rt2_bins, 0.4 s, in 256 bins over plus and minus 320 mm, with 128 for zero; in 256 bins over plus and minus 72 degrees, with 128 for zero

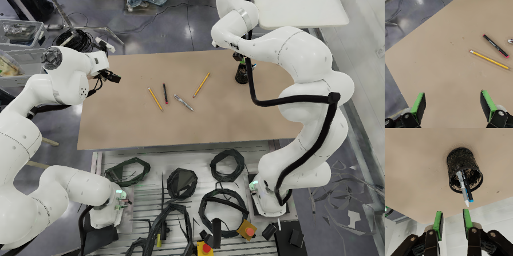R 566 -310 205, -10 -38 -92, 92 -39 6, 30. L 469 304 261, 48 -17 -86, -54 -83 -13, 80. Camera -164 -13 1057, 40 -3 -92, -7 -100 0

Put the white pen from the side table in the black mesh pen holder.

0 120 157 125 145 123 131 159 128 128 128 128 128 128 0
